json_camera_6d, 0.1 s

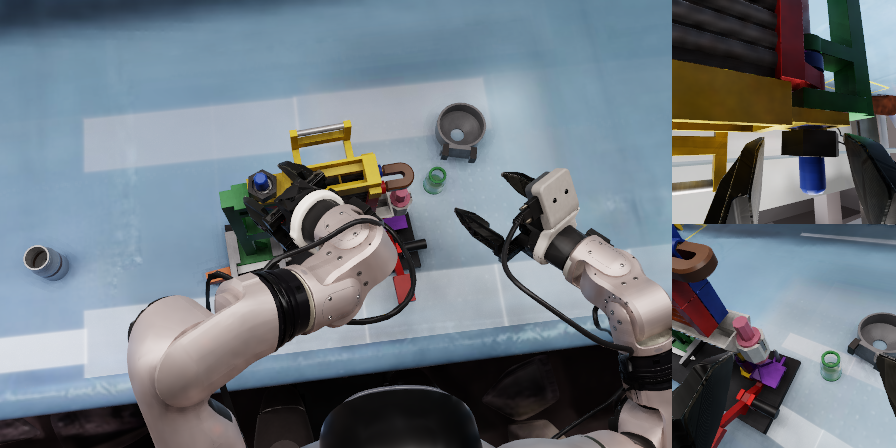R 185 -34 805, -62 -53 57, 77 -52 36, 81. L -75 -42 720, -58 -39 72, -71 68 -21, 47. Camera 952, 0 -28 -96
{"right": {"position": [0.185, -0.034, 0.805], "rotation": [-0.108, -0.664, -0.740, 0.774, -0.523, 0.357], "gripper": 0.081}, "left": {"position": [-0.075, -0.042, 0.720], "rotation": [0.407, 0.628, 0.663, -0.707, 0.676, -0.206], "gripper": 0.047}}

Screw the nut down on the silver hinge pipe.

{"right": {"position": [0.185, -0.034, 0.805], "rotation": [-0.107, -0.665, -0.739, 0.774, -0.522, 0.358], "gripper": 0.081}, "left": {"position": [-0.081, -0.043, 0.719], "rotation": [0.419, 0.620, 0.663, -0.695, 0.689, -0.206], "gripper": 0.048}}
